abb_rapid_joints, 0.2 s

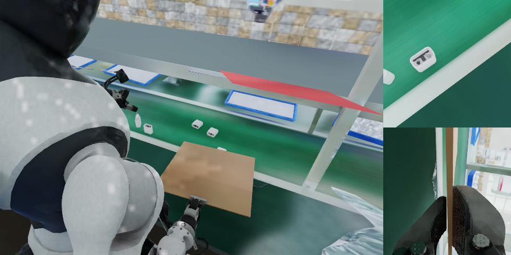R joints -129 -55 76 -117 -167 11 5, 282 -161 106, 86 42 -27, 25 12 96, 3. L joints 109 -80 -123 -134 50 -28 -60, 359 346 245, 80 -22 -56, -26 -97 1, 120. Camera -59 -474 821, 54 55 -64, 72 -70 0
T_ROB_R: MoveAbsJ [-128.7,-55.0,75.6,-116.9,-166.9,11.4,4.7], vmax, fine, tool0;
T_ROB_R: g_MoveTo 3.4;
T_ROB_L: MoveAbsJ [109.2,-79.6,-122.5,-133.8,50.5,-28.2,-59.7], vmax, fine, tool0;
T_ROB_L: g_MoveTo 120.2;

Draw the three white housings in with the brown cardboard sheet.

T_ROB_R: MoveAbsJ [-117.1,-57.7,68.3,-121.7,-167.0,-4.0,8.9], vmax, fine, tool0;
T_ROB_R: g_MoveTo 0.0;
